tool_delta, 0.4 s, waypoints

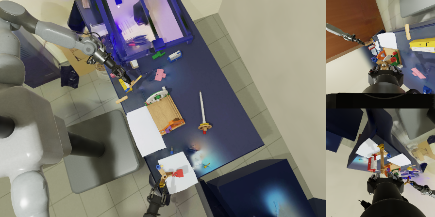R -1 1174 -90, 30 49 82, -94 -1 35, 36. L -183 1139 446, 70 39 -60, 6 80 60, 35. Camera 1344, 0 97 25, 100 0 0

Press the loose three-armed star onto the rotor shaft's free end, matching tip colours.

R566498535501501500501 L500500500500500500465
